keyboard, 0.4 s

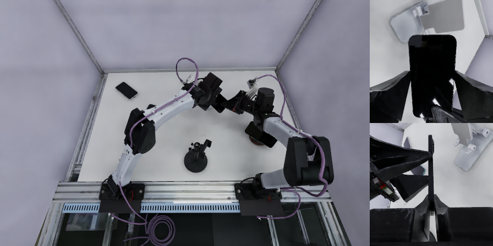R 177 687 502, -65 31 69, 61 76 23, 7. L 123 695 550, 20 70 68, 60 -64 49, 71. Camera 847, -2 87 50, 100 2 0

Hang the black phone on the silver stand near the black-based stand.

R> r1 x7 L> r1 z20
